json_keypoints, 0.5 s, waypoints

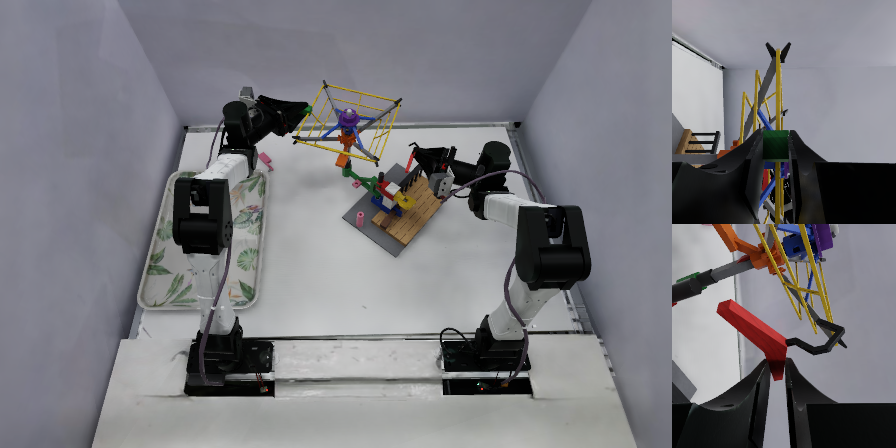R 455 -158 222, 39 92 -4, 33 -9 94, 12. L 582 138 261, 75 -66 1, -1 0 100, 18. Camera -173 54 959, 50 0 -87, -1 -100 0
{"right": {"points": [408.6, -268.7, 227.4, 449.5, -156.6, 207.0, 460.3, -159.6, 237.4]}, "left": {"points": [491.6, 217.1, 260.2, 581.9, 138.3, 279.8, 582.1, 138.1, 242.2]}}

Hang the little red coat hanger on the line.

{"right": {"points": [415.5, -238.9, 236.8, 453.7, -125.1, 226.6, 459.2, -127.0, 245.7]}, "left": {"points": [491.8, 217.2, 260.3, 582.2, 138.4, 271.2, 582.3, 138.3, 251.2]}}
